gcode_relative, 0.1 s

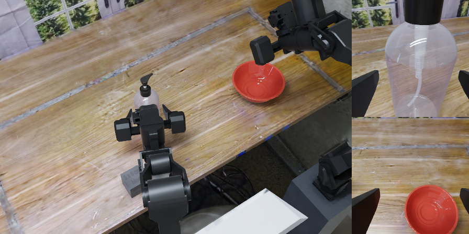R 332 -250 281, 77 0 -64, 0 -100 -1, 86. L 427 63 102, 89 -39 -25, -40 -92 0, 86. Camera -187 364 1021, 49 -31 -81, -55 -84 -1

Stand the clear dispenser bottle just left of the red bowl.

T1 G91 G1 X-0.7 Y0.2 Z0.4 A0.0 B0.0 C0.0 S86.0
T2 G91 G1 X4.0 Y-1.2 Z-2.8 A0.0 B0.0 C0.0 S86.0
